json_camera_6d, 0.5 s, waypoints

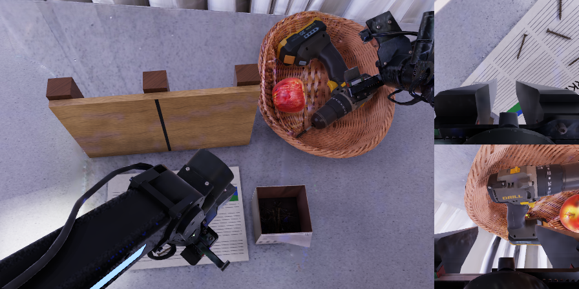R 302 -147 711, -10 -25 96, -91 41 1, 83. L -50 159 620, 3 39 92, -74 -61 28, 25. Camera 709, 1 -42 -91
{"right": {"position": [0.302, -0.147, 0.711], "rotation": [0.393, 0.878, 0.275, -0.914, 0.406, 0.010], "gripper": 0.083}, "left": {"position": [-0.050, 0.159, 0.620], "rotation": [-0.671, 0.689, -0.275, -0.741, -0.608, 0.284], "gripper": 0.025}}

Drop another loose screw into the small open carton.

{"right": {"position": [0.302, -0.147, 0.711], "rotation": [0.393, 0.878, 0.273, -0.914, 0.406, 0.008], "gripper": 0.084}, "left": {"position": [-0.093, 0.191, 0.660], "rotation": [-0.847, 0.472, -0.244, -0.531, -0.771, 0.350], "gripper": 0.026}}
